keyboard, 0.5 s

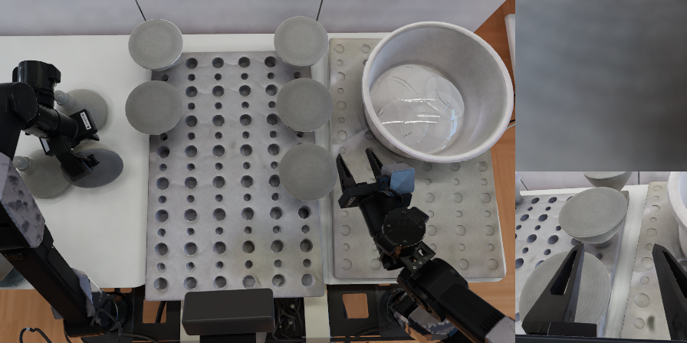R 180 680 163, -26 29 92, 96 20 21, 56. L -361 812 232, 12 99 4, -88 12 -45, 32. Camera 868, 1 98 20, 100 -1 0

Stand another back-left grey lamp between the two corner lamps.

L> d44 r73 w17 i8 q18 l4 x32
